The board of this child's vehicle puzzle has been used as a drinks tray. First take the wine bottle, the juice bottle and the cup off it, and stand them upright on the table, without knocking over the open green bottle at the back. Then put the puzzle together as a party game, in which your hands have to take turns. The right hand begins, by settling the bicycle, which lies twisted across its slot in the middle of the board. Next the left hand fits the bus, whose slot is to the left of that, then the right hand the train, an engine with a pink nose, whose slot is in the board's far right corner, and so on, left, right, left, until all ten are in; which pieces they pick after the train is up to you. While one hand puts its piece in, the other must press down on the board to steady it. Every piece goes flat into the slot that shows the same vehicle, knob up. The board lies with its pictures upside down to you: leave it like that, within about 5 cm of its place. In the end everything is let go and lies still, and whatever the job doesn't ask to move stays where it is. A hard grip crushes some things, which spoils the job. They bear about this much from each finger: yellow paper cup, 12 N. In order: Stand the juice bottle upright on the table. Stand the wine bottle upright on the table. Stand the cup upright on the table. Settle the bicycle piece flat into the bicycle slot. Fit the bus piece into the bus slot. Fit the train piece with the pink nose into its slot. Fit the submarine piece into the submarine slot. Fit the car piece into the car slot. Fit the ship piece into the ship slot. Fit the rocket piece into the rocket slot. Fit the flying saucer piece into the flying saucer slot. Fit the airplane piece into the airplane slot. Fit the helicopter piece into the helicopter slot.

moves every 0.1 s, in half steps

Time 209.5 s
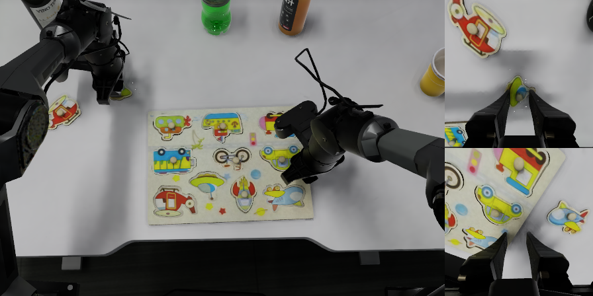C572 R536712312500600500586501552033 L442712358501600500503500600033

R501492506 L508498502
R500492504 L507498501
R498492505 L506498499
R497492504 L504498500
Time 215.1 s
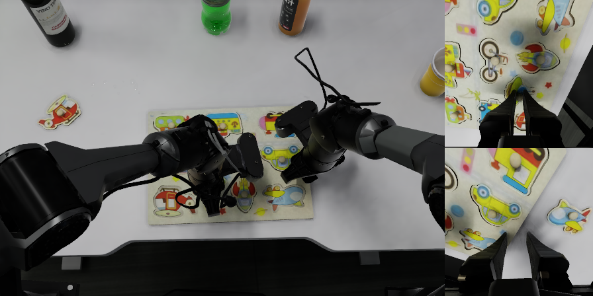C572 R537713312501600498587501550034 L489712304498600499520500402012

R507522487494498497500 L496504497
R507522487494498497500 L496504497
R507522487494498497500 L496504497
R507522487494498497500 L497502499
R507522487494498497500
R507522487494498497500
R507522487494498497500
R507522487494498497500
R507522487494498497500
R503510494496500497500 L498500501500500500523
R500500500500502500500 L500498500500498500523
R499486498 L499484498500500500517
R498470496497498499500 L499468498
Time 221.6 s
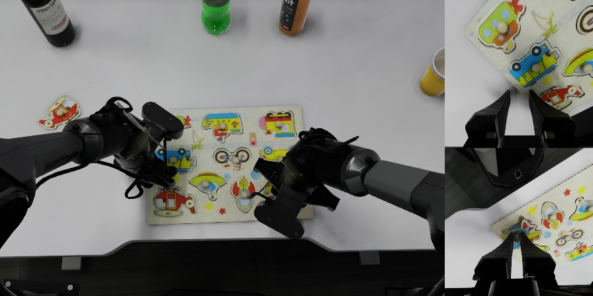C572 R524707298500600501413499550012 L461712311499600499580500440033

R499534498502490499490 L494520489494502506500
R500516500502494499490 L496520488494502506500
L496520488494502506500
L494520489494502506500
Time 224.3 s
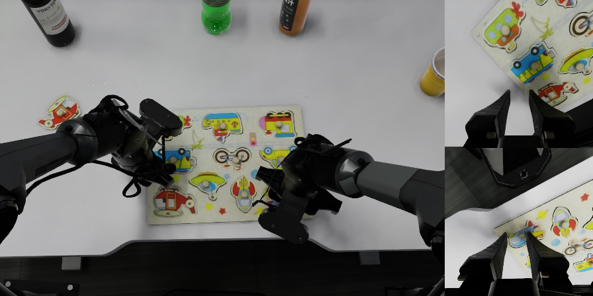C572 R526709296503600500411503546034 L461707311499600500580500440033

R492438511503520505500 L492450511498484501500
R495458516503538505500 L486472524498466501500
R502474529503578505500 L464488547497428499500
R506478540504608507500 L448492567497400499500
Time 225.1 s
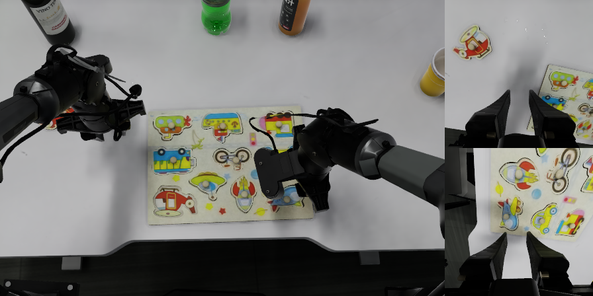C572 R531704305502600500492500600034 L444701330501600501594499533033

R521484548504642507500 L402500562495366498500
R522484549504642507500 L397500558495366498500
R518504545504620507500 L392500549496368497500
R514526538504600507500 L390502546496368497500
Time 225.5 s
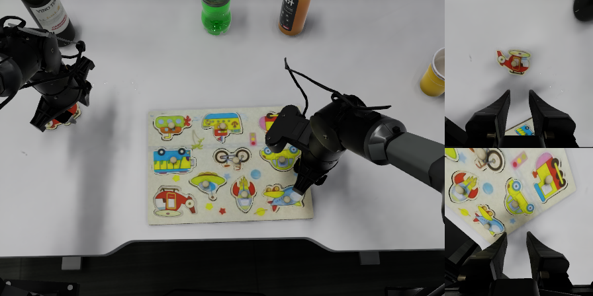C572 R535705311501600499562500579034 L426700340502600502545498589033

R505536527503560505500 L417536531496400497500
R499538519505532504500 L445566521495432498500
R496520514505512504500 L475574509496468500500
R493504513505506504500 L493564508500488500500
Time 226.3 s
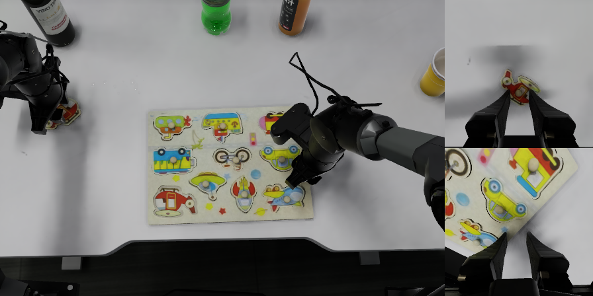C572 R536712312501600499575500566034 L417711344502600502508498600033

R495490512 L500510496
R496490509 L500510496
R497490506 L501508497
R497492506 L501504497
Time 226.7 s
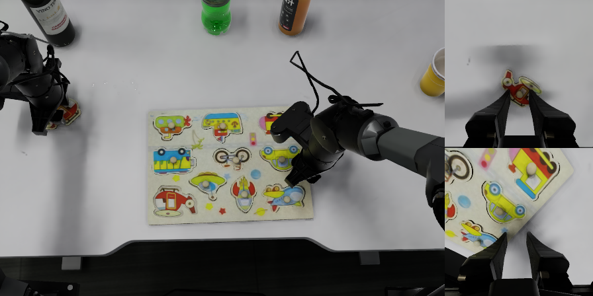C572 R536711313500600500576500565034 L417712343502600501508499600033

R497496504
hold
hold
hold
R501506497497500499500 L500500500498500501467
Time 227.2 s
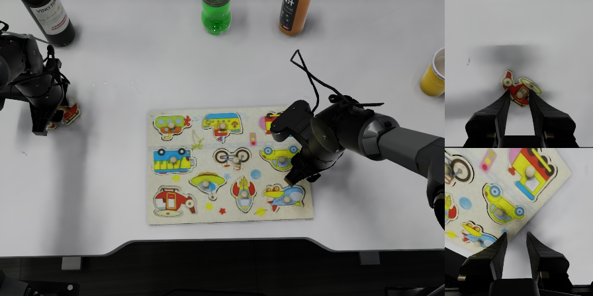C572 R536711313500600501576500565034 L417712343502600501508499600026

R502510495 L500500500500500500467
R503514494495500498500 L498484501500500500481
R505518493494500497500 L498466501500500500489
R507528487490500494500 L497444499500500500489
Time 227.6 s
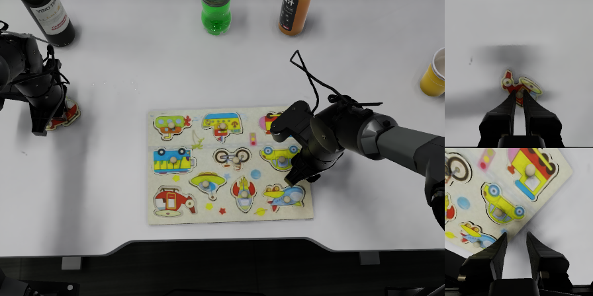C572 R536712313500600500576500565034 L417712343502600500508500600012

R508532482489500492500 L497426504503500501489
R508526485491498496500 L513440502503522501490
R506522485493500495500 L528462496503544501490
R506522485494500497500 L552478488501584502490
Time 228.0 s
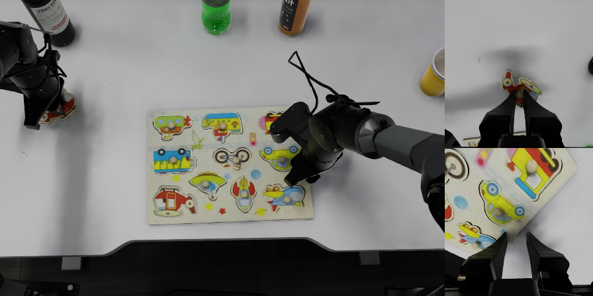C572 R536713313501600499576500565034 L418704343502600500514500599012

R507522487494498497500 L576484481501614502490
R506522485494500497500 L589488472500634504490
R506522485494498497500 L591490467502642504490
R506522485494498497500 L587488462502646504490
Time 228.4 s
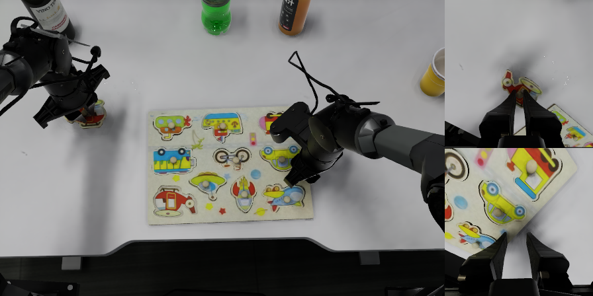C572 R536713313501600499576500565034 L434703338502600497579500561012

R506522485494498497500 L584488462504648503490
R506522485493500495500 L581488461504646503490
R506522485494500497500 L580488459505646502490
R506522485494498497500 L576488455505646502490
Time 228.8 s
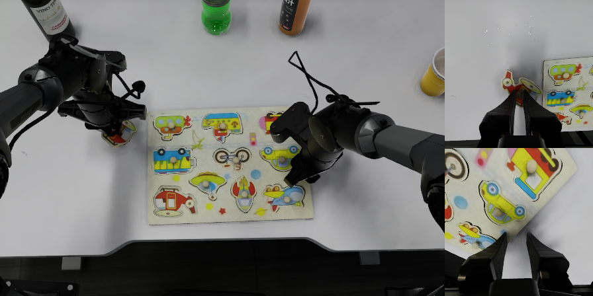C572 R536713313501600499576500565034 L448702329500600496599499485012

R506522485494498497500 L574488451505648502490
R504522486494498497500 L570488449505648502490
R506522485494500497500 L566488446505646502490
R506522485494500497500 L563490443507646501490
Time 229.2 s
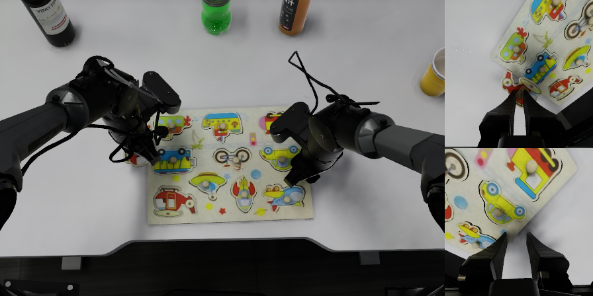C572 R536713313501600499576500565034 L459702319498600497557499418012

R506522485494498497500 L559490441507646501490
R506522485494498497500 L555490438507646501490
R506522485493498495500 L553490437505646502490
R504522486494498497500 L547490436504646500490
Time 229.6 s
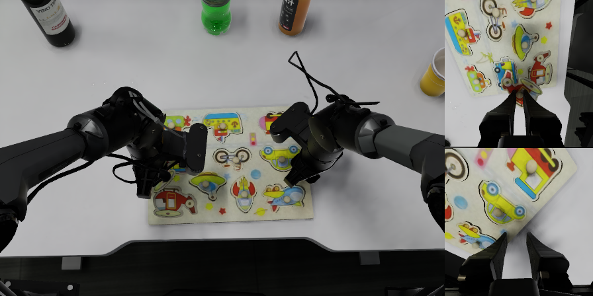C572 R536713313501600499576500565034 L468701308498600499480499402012

R506522485494498497500 L544490435504646500490
R507522487494500497500 L536514444504626500490
R506522485494498497500 L530538454504604500490
R506522485494498497500 L517550473504562500490
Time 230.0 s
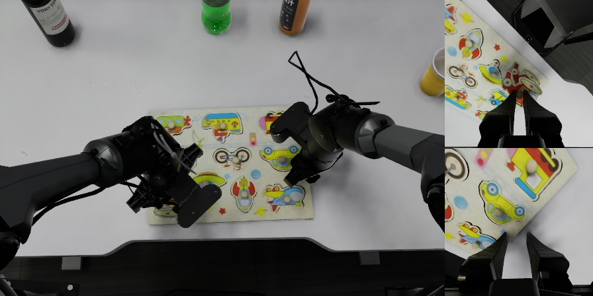C572 R536713313501600499576500565034 L472704299499600501424500435012

R504522486494498497500 L509556486503532501490
R506522485494500497500 L503536496502514499490
R506522485494500497500 L502518499502508499490
R506522485494498497500 L502506499502506499490
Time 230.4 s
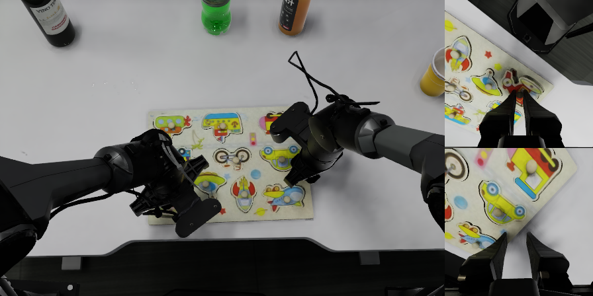C572 R536713313501600499576500565034 L473709298501600502419502441012

R506522485494498497500
R506522485494498497500 L498502496
R504522486494498497500 L498502496
R506522485494500497500
R506522485494500497500
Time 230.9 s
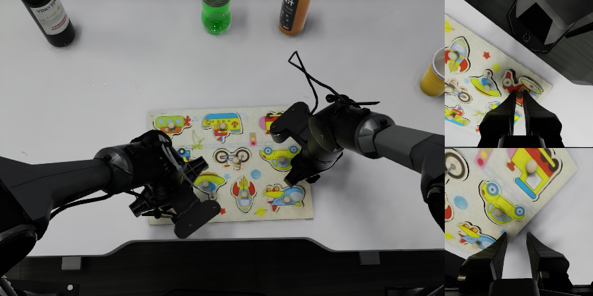C572 R536713313501600499576500565034 L473710298500600502419501442012

R506522485494498497500
R506522485494498497500
R506522485494498497500
R504522486494498497500 L496504497499500503490
R506522485494498497500 L494508497497502504490
R506522485494500497500 L491512496496502505490
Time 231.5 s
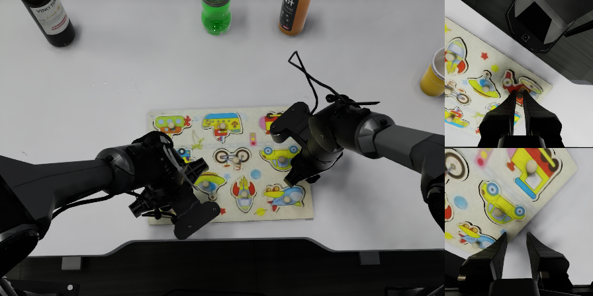C572 R536713313501600499576500565034 L473710298499600502418500443012

R506522485494500497500 L492516493496500505490
R506522485494498497500 L493512495
R506522485493498495500 L495508498
R506522485494498497500 L497504499
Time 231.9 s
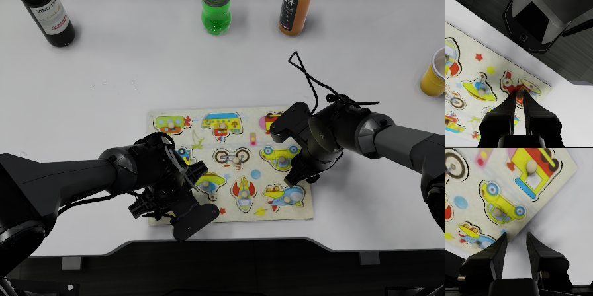C572 R536713313501600499576500565034 L472712297498600501417499444012

R506522485494500497500 L497504499
R507522487494498497500 L497504499
R506522485494498497500 L496502497
R506522485494498497500 L497502499
R506522485494500497500 L497502499
R506522485494500497500 L497502499
R506522485494498497500 L497502499
R506522485494498497500 L497502499
R506522485494498497500
R506522485494500497500
R506522485494500497500
R503510494496500497500 L499500498498500501523
R502500499500500500500 L502498499500500500523
R501484497 L502482499500500500517
R498470496 L509468504
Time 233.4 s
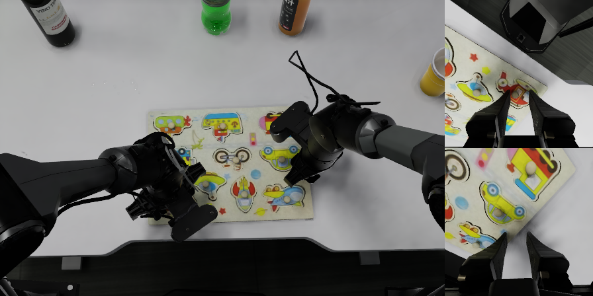C572 R536712313500600500576500565034 L471712296495600499418496444033

R500450496 L509446504
R502438492 L510424506
R509444488497500499500 L502426512503484494500
R515454485498500501500 L493436517504468491500
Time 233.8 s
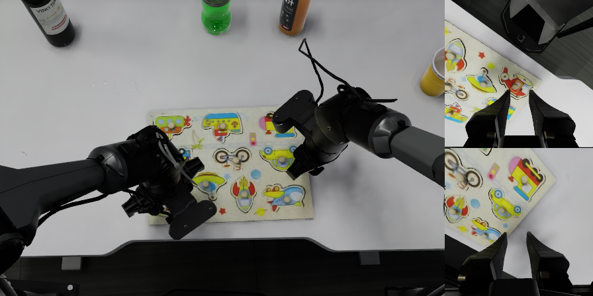C572 R536702314499600502577499564034 L470704296496600499419496441033

R527444479504500507500 L472436524503430485500
R539430472506500511500 L454428532501400481500
R545426462508498511500 L437422527499378478500
R545432457508498511500 L432420521498370479500
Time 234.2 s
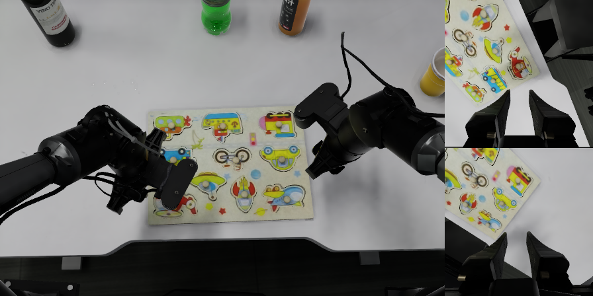C572 R541690312493599509577500563034 L462695301504600500462502408033

R535454460507498508500 L437426514497378477500
R528470467503498505500 L443432508497386477500
R514490476 L461446503498414480500
R508500482 L473458501499436485500
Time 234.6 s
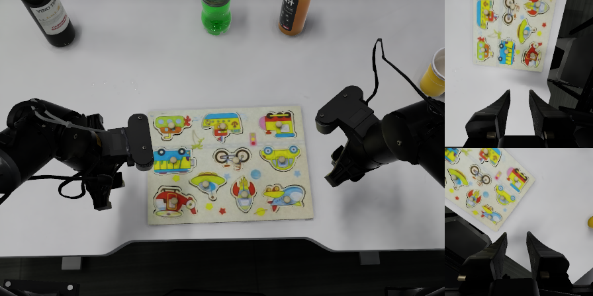C572 R545684308489598514577500563034 L453687303511599503516501401033

R504506486495498498500 L488470499500464491500
R504508486495498498500 L500478500501482493500
R502508487495498498500 L504482500503494494500
R502508487495498498500 L505482502503498494500
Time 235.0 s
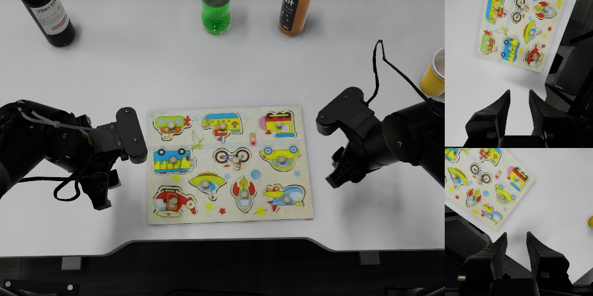C572 R545684308489598513577500563034 L451686303513599503530499405033

R501506490 L505482502504498495500
R501504493 L506482503504498495500
R500502496 L506486503
L506490503
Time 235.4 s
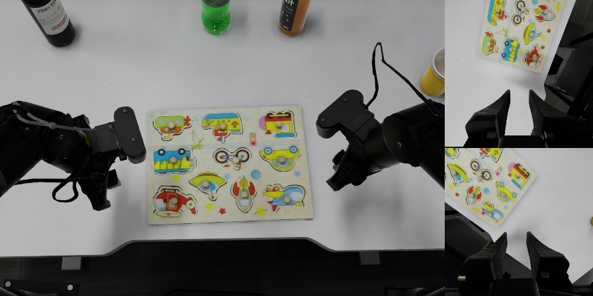C572 R546684307490599512577501564034 L451684302514599504531500405033

L504492503
L502494504
L502496504
hold
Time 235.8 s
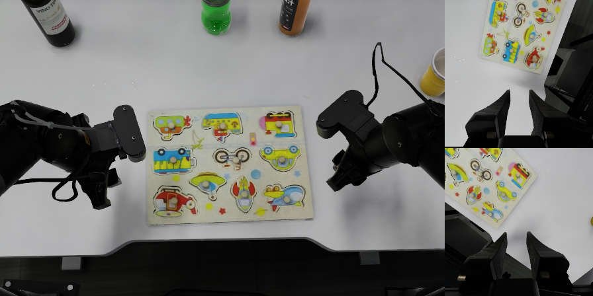C572 R546684307490599511577501564034 L452684303515599505531500405033

hold
hold
hold
hold
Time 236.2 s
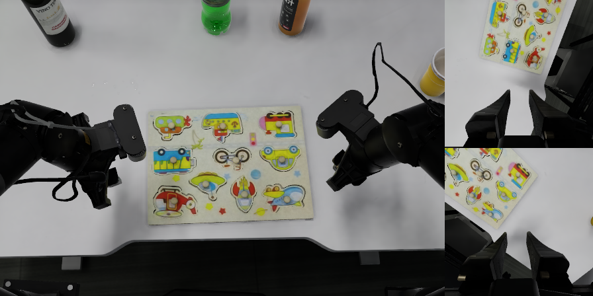C572 R546684307490599511577501564034 L452683303515599505532500405033

hold
hold
hold
hold
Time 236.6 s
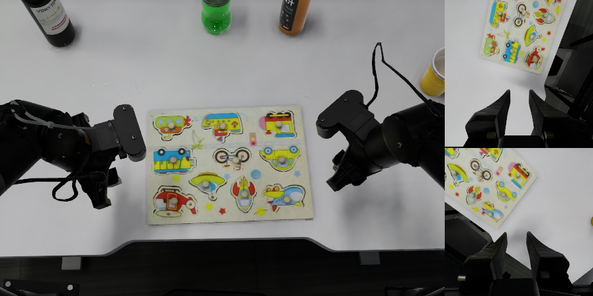C572 R546684307490599511577501564034 L452683303515599505532500405033

hold
hold
hold
hold
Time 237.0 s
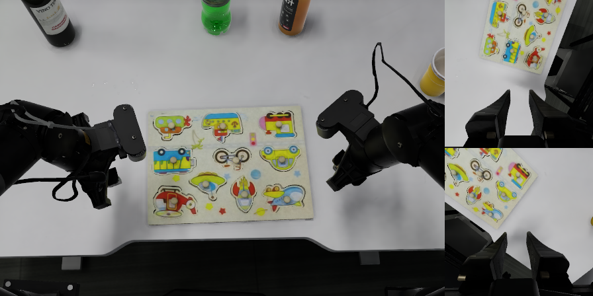C572 R546684307490599511577501564034 L452683303515599505532500405033

done
